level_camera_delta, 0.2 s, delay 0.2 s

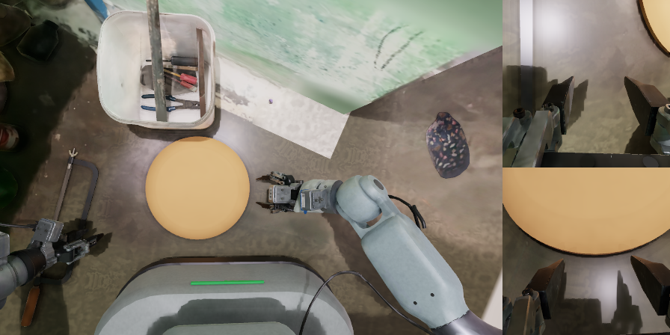R 84 828 -71, -64 77 0, 0 0 100, 64. L -343 791 -174, 37 92 16, 92 -34 -18, 47. Camera 879, 8 100 -1, 100 -8 0

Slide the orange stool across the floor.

R500500500500500500499 L544504539489498482508
